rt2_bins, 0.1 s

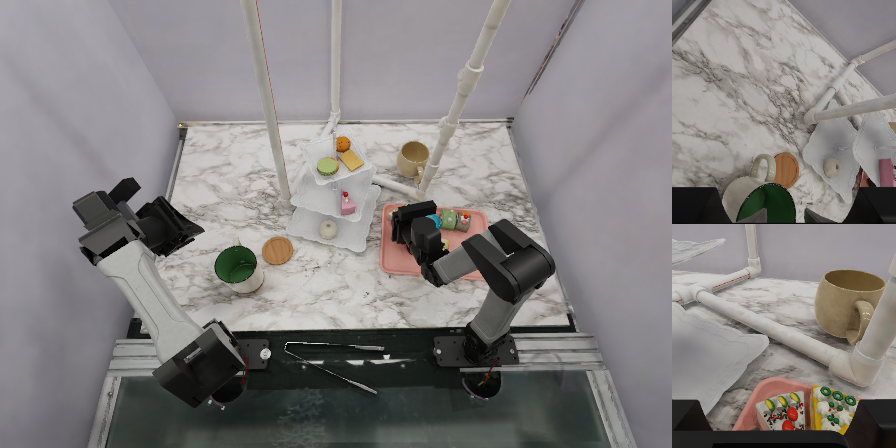R 359 -151 26, 92 21 -34, 22 -98 0, 39. L 210 344 243, 68 -23 -69, 31 -77 56, 32. Camera -167 42 961, 49 -1 -87, -1 -100 0

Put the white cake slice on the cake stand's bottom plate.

0 129 130 133 130 125 128 158 128 128 128 128 128 128 144
